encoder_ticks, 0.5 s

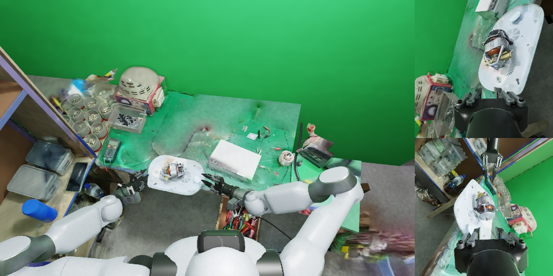R joints 22 48 -109 112 14 -7 33, 430 25 88, 55 76 -35, 55 -2 84, 37. L joints -58 -6 135 -115 -13 8 -11, 464 303 88, 73 -32 -60, -67 -16 -72, 31. Camera 3 36 1282, 48 -3 -88, -3 -100 1
2296,2590,813,3321,2210,1964,2418,37,1384,1981,3580,744,1896,2135,1922,31

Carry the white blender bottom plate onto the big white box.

2140,2632,769,3287,2024,1813,2642,43,1620,1910,3647,778,2069,2138,1461,41
